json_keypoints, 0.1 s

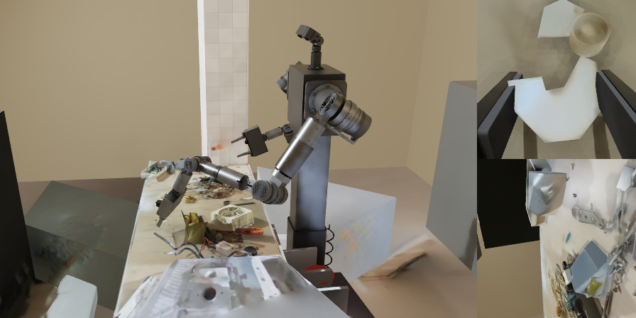R 295 -423 127, 93 -1 -37, -37 0 -93, 80. L 665 193 32, 43 -18 -88, -36 -93 2, 38. Camera 515 1837 896, -10 -93 -34, -99 10 0
{"right": {"points": [183.6, -422.1, 170.6, 313.5, -422.8, 173.2, 276.9, -422.9, 80.1]}, "left": {"points": [613.4, 214.6, 137.7, 654.5, 165.8, 32.0, 675.3, 219.7, 31.1]}}

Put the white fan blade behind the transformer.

{"right": {"points": [183.0, -422.5, 168.6, 312.9, -423.3, 171.1, 276.3, -423.5, 78.1]}, "left": {"points": [612.9, 215.2, 136.8, 650.8, 158.5, 31.2, 677.7, 228.5, 29.9]}}
